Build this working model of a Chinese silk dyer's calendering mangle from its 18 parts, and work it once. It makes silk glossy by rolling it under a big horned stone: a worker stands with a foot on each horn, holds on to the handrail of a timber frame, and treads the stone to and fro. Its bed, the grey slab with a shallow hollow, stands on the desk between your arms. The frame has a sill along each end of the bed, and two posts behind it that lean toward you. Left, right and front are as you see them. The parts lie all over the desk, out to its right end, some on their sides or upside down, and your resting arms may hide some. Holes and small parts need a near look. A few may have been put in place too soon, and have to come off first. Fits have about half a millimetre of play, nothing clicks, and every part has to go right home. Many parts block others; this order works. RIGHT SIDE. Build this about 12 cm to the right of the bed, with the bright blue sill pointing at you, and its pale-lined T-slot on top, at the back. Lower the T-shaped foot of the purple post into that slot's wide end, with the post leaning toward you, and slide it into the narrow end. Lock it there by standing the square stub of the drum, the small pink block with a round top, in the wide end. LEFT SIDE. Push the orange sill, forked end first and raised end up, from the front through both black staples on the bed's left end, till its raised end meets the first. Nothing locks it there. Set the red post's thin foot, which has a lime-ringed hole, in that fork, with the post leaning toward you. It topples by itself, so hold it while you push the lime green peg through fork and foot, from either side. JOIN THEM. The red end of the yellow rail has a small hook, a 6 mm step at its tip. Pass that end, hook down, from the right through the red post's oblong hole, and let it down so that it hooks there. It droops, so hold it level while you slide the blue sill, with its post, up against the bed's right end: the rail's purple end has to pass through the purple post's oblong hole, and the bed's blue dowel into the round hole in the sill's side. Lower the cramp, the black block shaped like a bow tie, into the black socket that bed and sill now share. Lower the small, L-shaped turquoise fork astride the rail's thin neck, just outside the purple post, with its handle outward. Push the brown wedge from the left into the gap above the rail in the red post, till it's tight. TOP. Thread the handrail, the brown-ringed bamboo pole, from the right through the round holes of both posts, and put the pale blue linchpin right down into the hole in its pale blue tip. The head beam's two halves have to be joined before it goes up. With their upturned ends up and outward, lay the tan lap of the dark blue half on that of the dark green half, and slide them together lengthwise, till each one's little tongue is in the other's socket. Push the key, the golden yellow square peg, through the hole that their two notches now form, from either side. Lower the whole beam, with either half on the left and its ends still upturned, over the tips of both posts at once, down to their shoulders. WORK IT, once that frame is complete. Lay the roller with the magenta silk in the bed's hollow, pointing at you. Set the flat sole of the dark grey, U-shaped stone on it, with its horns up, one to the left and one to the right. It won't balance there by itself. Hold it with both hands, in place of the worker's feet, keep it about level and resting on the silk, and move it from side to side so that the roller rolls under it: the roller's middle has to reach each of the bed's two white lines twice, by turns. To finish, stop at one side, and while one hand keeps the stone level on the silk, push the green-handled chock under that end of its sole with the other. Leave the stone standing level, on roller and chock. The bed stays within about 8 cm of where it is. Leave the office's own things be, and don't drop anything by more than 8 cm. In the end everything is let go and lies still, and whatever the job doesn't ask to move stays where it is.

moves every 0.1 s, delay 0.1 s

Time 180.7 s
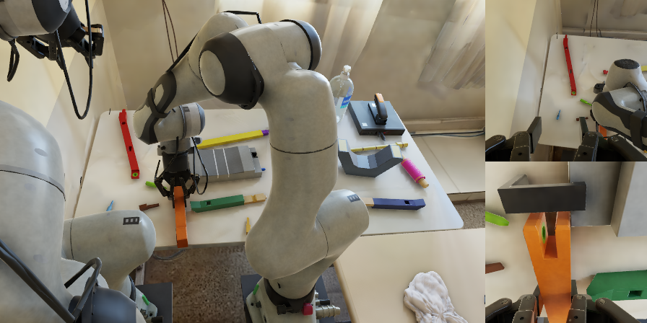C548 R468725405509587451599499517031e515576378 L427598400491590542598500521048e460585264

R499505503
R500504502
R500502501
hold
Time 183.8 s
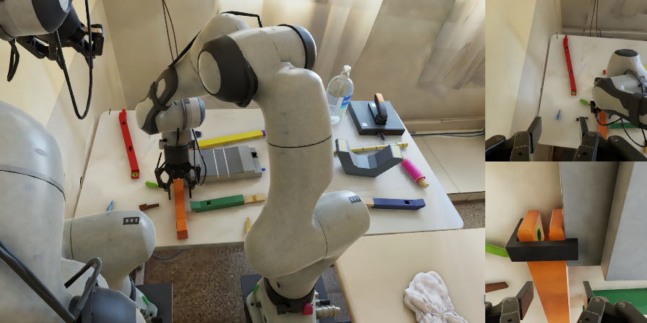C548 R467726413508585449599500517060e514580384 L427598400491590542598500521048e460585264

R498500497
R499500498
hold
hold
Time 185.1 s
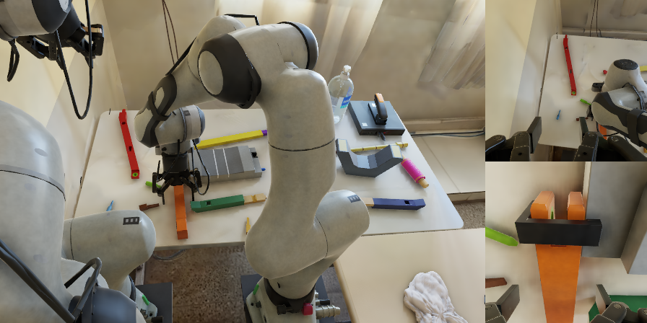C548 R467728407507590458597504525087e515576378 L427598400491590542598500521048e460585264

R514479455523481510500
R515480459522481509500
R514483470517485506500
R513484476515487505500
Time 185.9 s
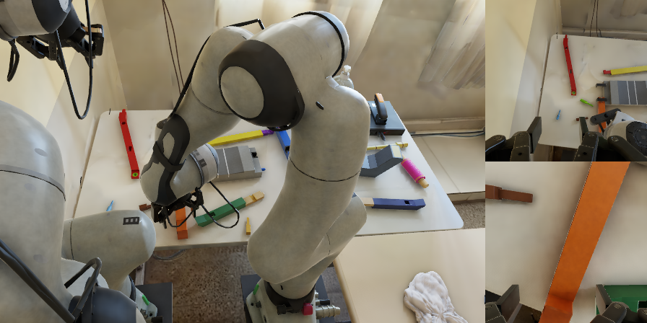C548 R470724389501599488586505551087e522563355 L427598400491590542598500521048e460585264

R505490490509489502500
R503490491509486502500
R502490491509484502500
R502491494507479502500
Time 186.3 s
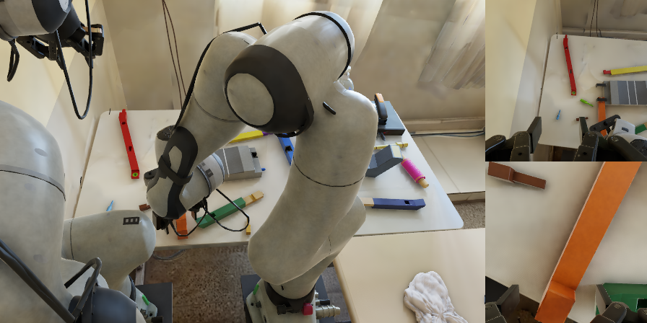C548 R471723385501600494580502560087e523562352 L427598400491590542598500521048e460585264

R501491496505475502500
R501491500504472502500
R500491502503470502500
R500492502503469502500
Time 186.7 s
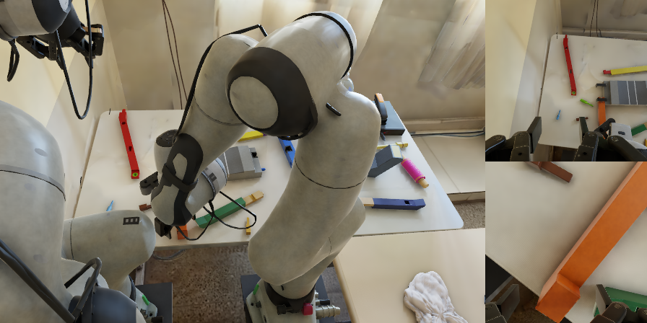C548 R472723384501600497564502576087e524561350 L427598400491590542598500521048e460585264

R500492502503469502500
R500493503503469502500
R500493503503469502500
R500493504503469502500
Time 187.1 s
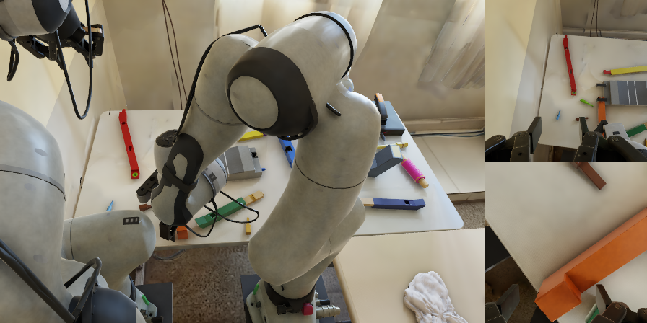C548 R472723383501600497539503592087e524561350 L427598400491590542598500521048e460585264

R500493504503469502500
R500494504503470502500
R499494505503470502500
R500494505503469502500
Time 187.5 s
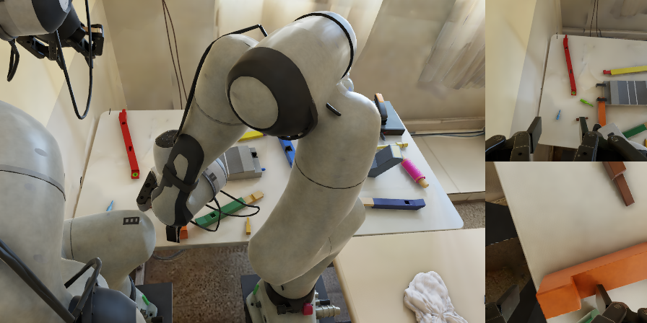C548 R472723383501600497511503599087e524561350 L427598400491590542598500521048e460585264

R500495505503469502500
R500495505503478502500
R499495505503486501500
R499495504503492501500
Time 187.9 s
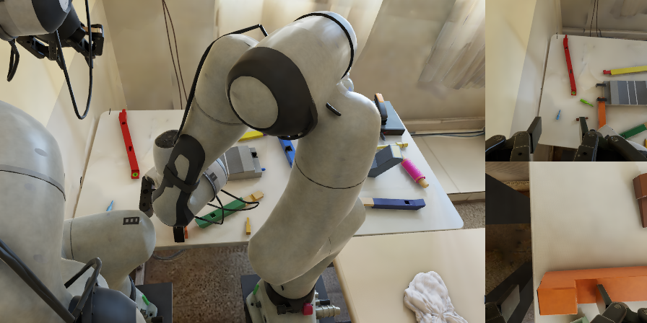C548 R472723383501600497486503599087e524561350 L427598400491590542598500521048e460585264

R499495504503495501500
R499495504502496501500
R499495504502497501500
R500495504502497501500
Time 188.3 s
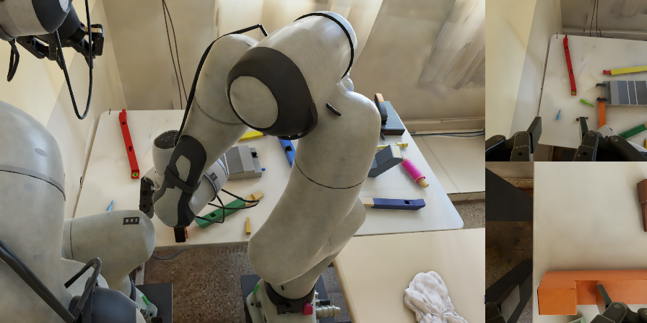C548 R472723383501600498483502598087e524561350 L427598400491590542598500521048e460585264

R500496504
R501496502
R501497501
R502498499
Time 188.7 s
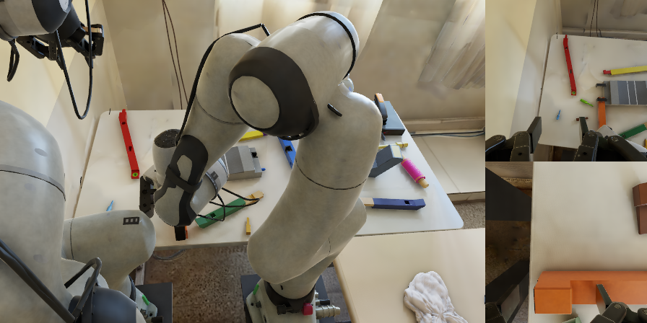C548 R471722384500600499480501598087e524561350 L427598400491590542598500521048e460585264

R502499499
R502500499
hold
hold
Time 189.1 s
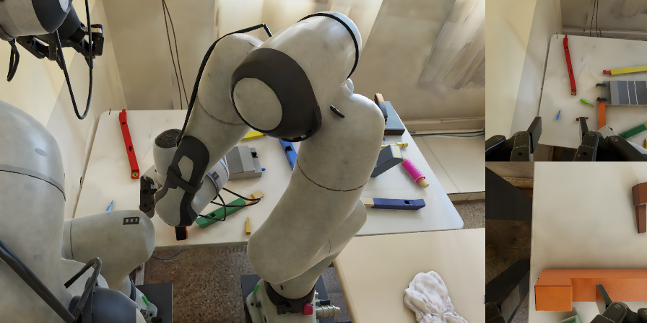C548 R472722384500600500480500598087e525561349 L427598400491590542598500521048e460585264

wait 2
R499501503
R499501506
R498501509
R497501511
R496501513
R496502512
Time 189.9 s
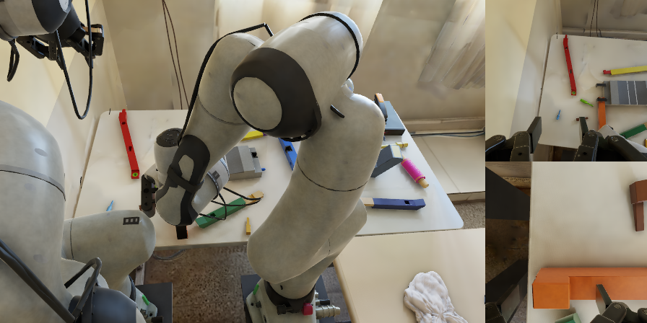C548 R472722385500600500480500598087e525561349 L427598400491590542598500521048e460585264

R496503512
R496504512
R496505513
R496506514
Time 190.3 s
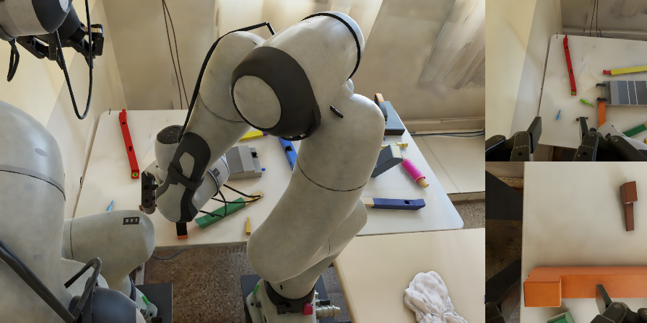C548 R472721388499600501480499598087e525561350 L427598400491590542598500521048e460585264

R496507514
R496508511
R496508511498501499500
R495509512
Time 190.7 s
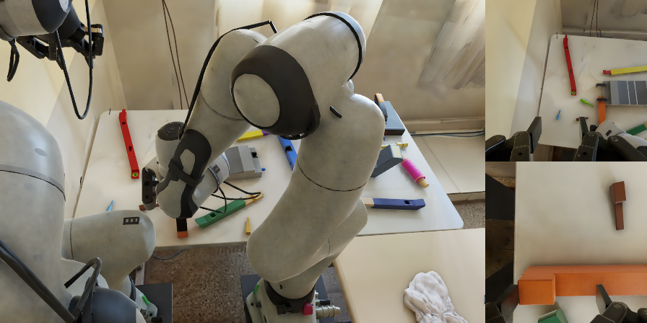C548 R471720391499600502480498598087e526561350 L427598400491590542598500521048e460585264

R495510513
R495511514
R495512515498500499500
R495513513
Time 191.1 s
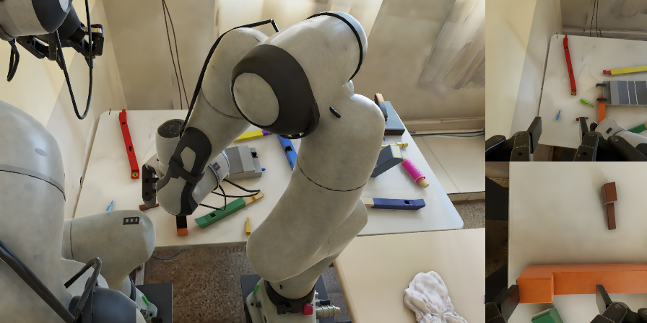C548 R471719393498600503481497598087e526561350 L427598400491590542598500521048e460585264

R495513512
R494513512499501499500
R494513513
R494514513500501499500
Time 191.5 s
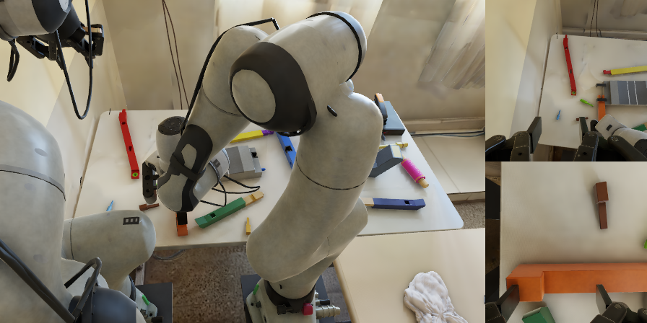C548 R471719396498600504479496598087e526561352 L427598400491590542598500521048e460585264

R492514512
R491514510500503500500
R491514510500503500500
R490515510500503501500
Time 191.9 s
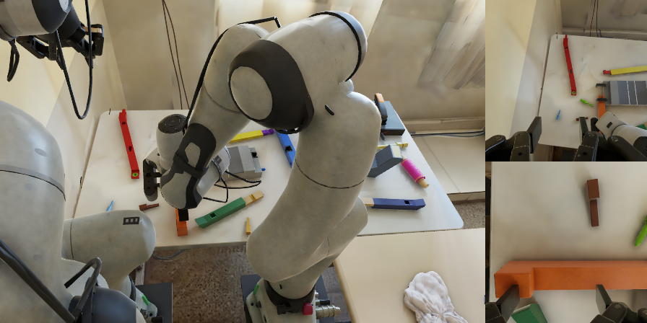C548 R471719399499600506478494597087e526561353 L427598400491590542598500521048e460585264

R490515510500503501500
R490515510500503501500
R489516511500503501500
R490516509500503500500
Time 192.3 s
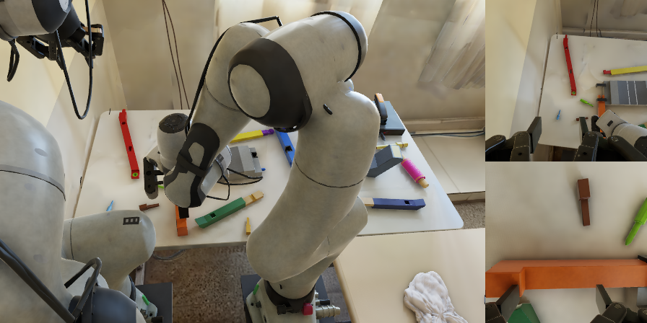C548 R471719402498600509478491597087e526562354 L427598400491590542598500521048e460585264

R489517509500503500500
R489517510500503500500
R489517511500503501500
R490517512500503501500
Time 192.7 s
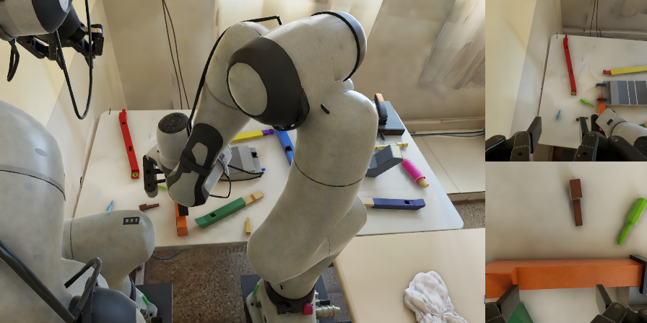C548 R470719404498599511478489597087e525562355 L427598400491590542598500521048e460585264

R490516512501503501500
R490515509500503500500
R490515509501503500500
R490514510501503500500
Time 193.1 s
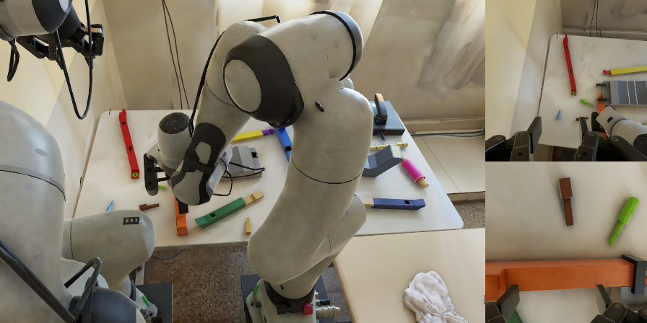C548 R470719407497599513478486597087e525563357 L427598400491590542598500521048e460585264

R490514511501503501500
R491515512501503501500
R491515512501503501500
R492515510
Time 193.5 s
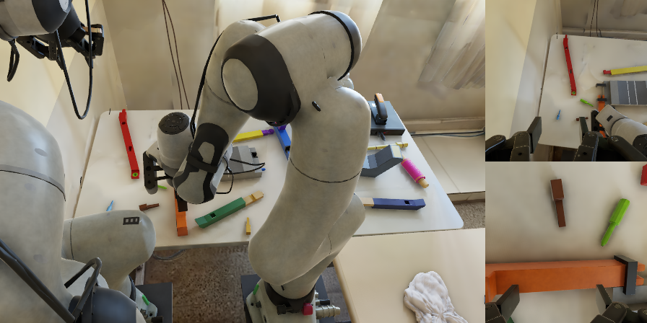C548 R469719410496599516479483596087e524563358 L427598400491590542598500521048e460585264

R491515510
R491515511500502500500
R491515512
R492516513501503500500
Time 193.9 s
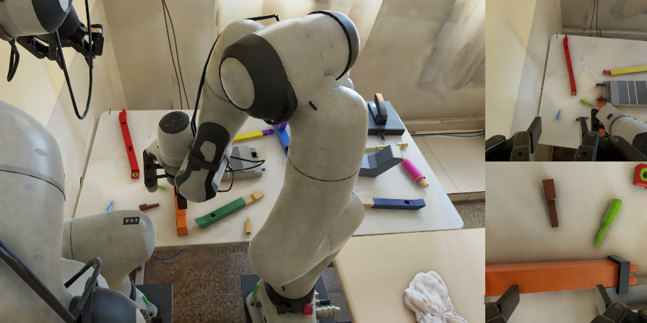C548 R468719412495598517479482596087e523563359 L427598400491590542598500521048e460585264

R492516513
R492516511
R491516511
R491515511
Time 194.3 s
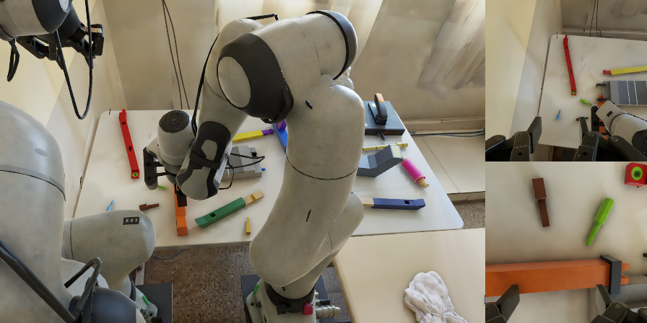C548 R468719415495598519480480596087e523564360 L427598400491590542598500521048e460585264

R492515513
R493515514
R494516514
R496516513
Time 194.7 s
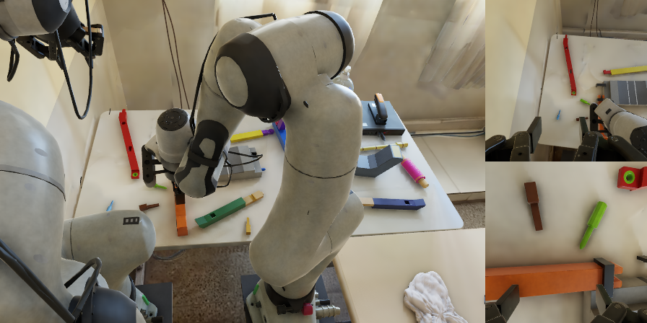C548 R466719417495598520480480596087e522565361 L427598400491590542598500521048e460585264

R497516513
R497516514
R497516515
R496516515
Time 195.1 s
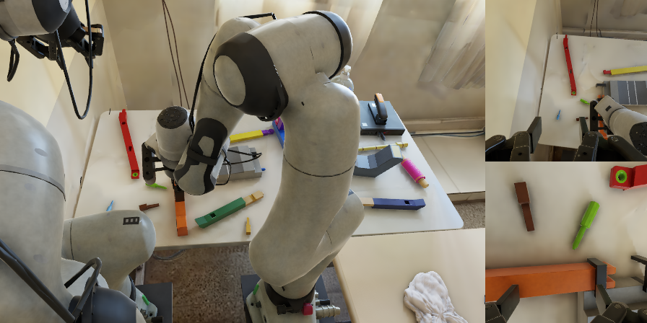C548 R466719419494598520481479596087e522565362 L427598400491590542598500521048e460585264

R496517514497501498500
R496517511497501498500
R495517511497501498500
R495516511497502499500
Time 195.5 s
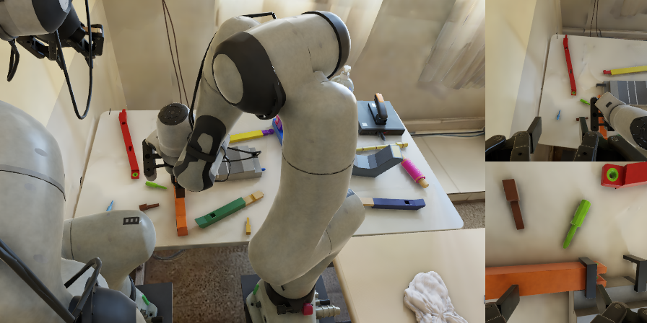C548 R466719423494598521480479596087e521566363 L427598400491590542598500521048e460585264

R495516512497502499500
R495516512497502498500
R495517513497502498500
R495517510497502498500
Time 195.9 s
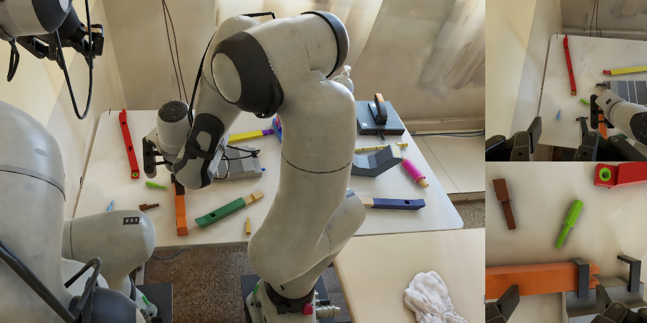C548 R465719425494598521480478596087e521566364 L427598400491590542598500521048e460585264

R495517510496502499500
R495517510496502499500
R496517512497501498500
R496517513497501498500
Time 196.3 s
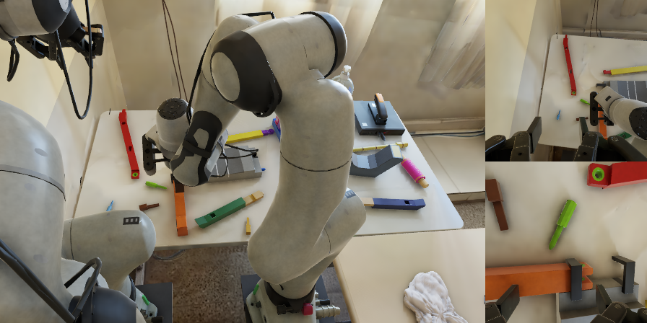C548 R465719428494598521480478596087e520567366 L427598400491590542598500521048e460585264

R495517513497502498500
R495517511497502499500
R495517510496502499500
R495517510496502499500
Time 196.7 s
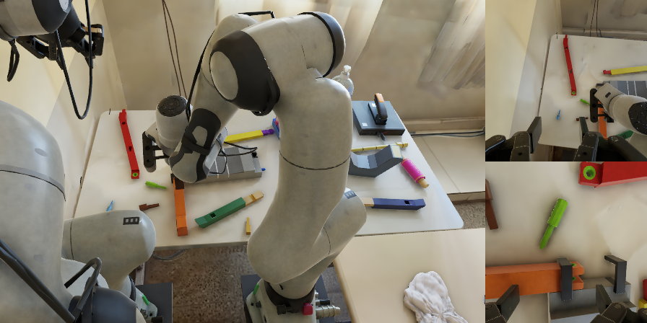C548 R464719430495598521480478595087e520567367 L427598400491590542598500521048e460585264

R495517511496502499500
R495517512497502499500
R495518509497502498500
R496518506496501498500
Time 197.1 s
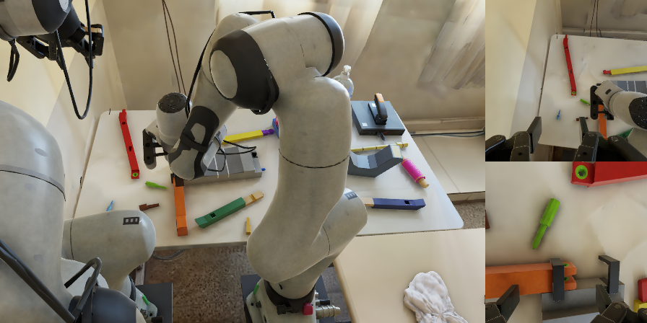C548 R464718433494598521480478596087e520568368 L427598400491590542598500521048e460585264

R496518504496501498500
R496517502496501499500
R496517502497502499500
R497517502497502499500
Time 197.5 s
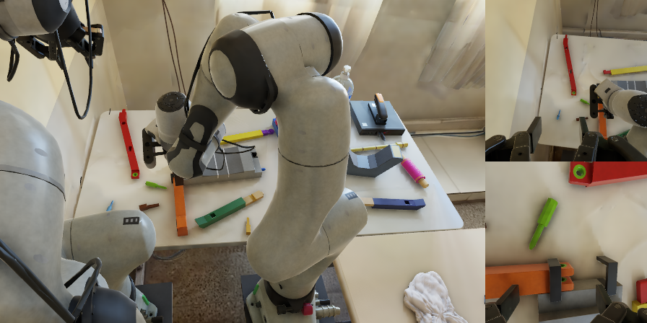C548 R464719434495598521480478596087e520569369 L427598400491590542598500521048e460585264

R497516502497502499500
R498513501
R498508500
R499504499
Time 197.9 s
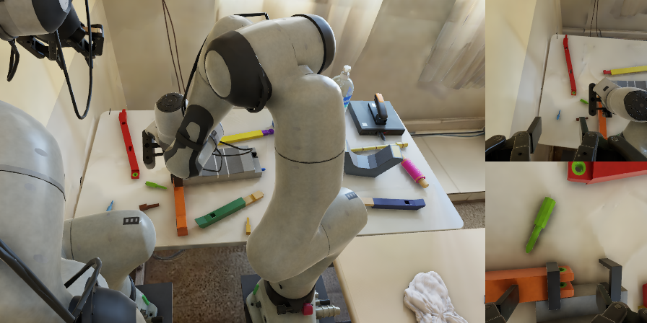C548 R463722435496598519481481596087e518570371 L427598400491590542598500521048e460585264

R500504498
R500504498
R500504498
R500501498
R500498498
R500491499
R500485499
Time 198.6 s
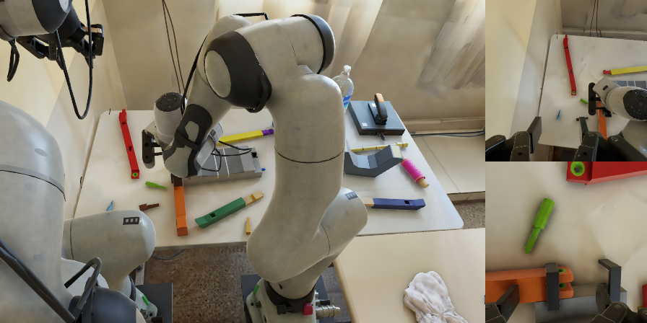C548 R463722435496598518481481596087e518570371 L427598400491590542598500521048e460585264

R501475499
R502465499502502500500
R497457494505509501500
R492451489509516502500
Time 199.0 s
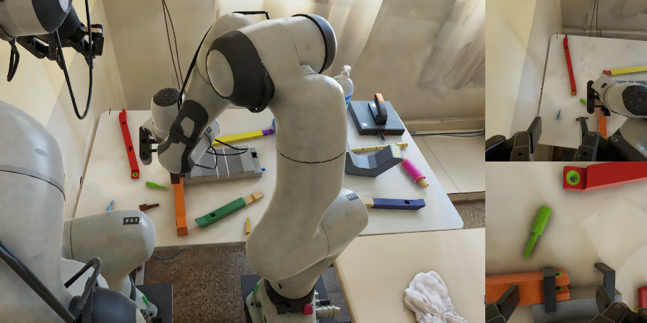C548 R461719435496598517482482597087e519569370 L427598400491590542598500521048e460585264

R487454482511522503460
R485460477513524504460
R488465477513525505460
R491469479513525506460
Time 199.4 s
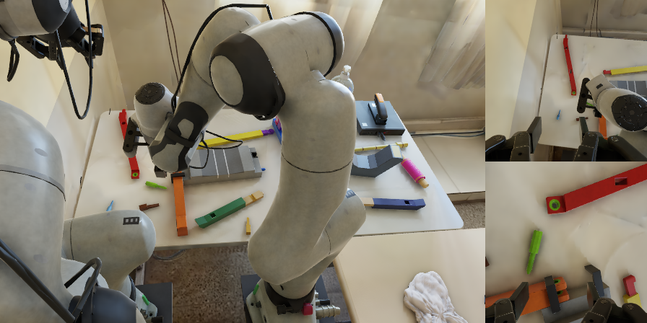C548 R453709432497596526502474597062e520566363 L427598400491590542598500521048e460585264

R497470481513525507460
R501470482514525507460
R512469481514525509471
R521467480513525510486
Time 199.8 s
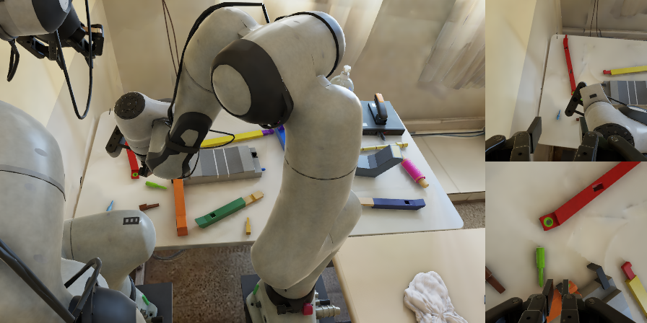C548 R448704427499593536528465589009e520564357 L427598400491590542598500521048e460585264

R536467478512524511500
R547467476510523511500
R544471479508518509500
R543473472505518509500
